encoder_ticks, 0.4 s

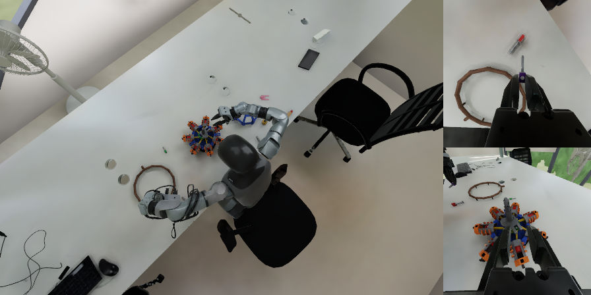R joints -41 -68 34 -4 56 8 39, 315 -100 152, 41 82 -40, 89 -46 -2, 25. L joints -112 92 -143 40 1 -77 -40, 160 335 96, -18 -17 -97, -72 69 1, 9. Camera -76 196 1235, 23 -20 -95, -68 -74 -1
1587,1269,2439,2007,2690,2138,2497,25,768,3097,421,2498,2064,1176,1596,9

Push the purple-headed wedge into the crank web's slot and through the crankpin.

1655,1439,2426,2005,2584,2065,2416,31,684,3175,563,2149,1799,1582,1229,0
